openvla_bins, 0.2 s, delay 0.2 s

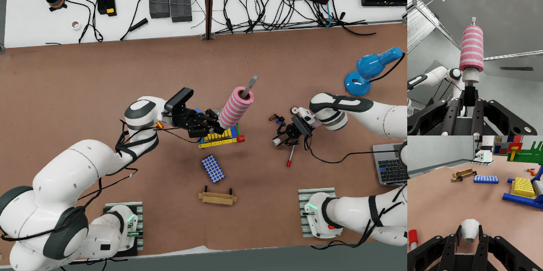R 387 31 1165, -72 55 44, -56 -82 11, 36. L 55 -22 705, 83 27 -48, -53 63 -57, 23. Camera 1203, 0 -14 -99

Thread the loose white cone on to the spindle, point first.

128 129 134 127 128 128 1 128 128 128 128 128 128 0
